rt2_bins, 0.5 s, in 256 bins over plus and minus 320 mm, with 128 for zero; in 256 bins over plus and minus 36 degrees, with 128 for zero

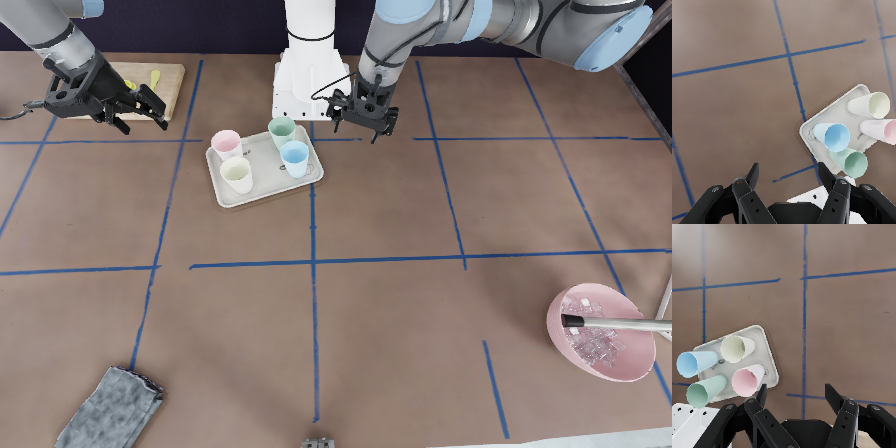R 323 -379 182, 1 14 -99, -1 -99 -14, 88. L 349 100 183, -4 -14 -99, -27 -95 15, 88. Camera 807 3 704, -40 7 -91, 6 100 5

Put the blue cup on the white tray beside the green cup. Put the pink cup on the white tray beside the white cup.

1 128 128 128 128 128 128 0 128 128 128 128 128 128 1
